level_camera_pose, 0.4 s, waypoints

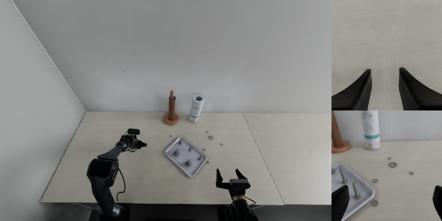R 336 777 241, 1 24 97, 100 3 -1, 100. L -204 900 462, 4 93 36, 99 0 -12, 32. Camera 952, 0 75 66, 100 0 0
R584694310501524597600503499100 L449725366504593536599500488032

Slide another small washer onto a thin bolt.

L441730359501592539600500496033
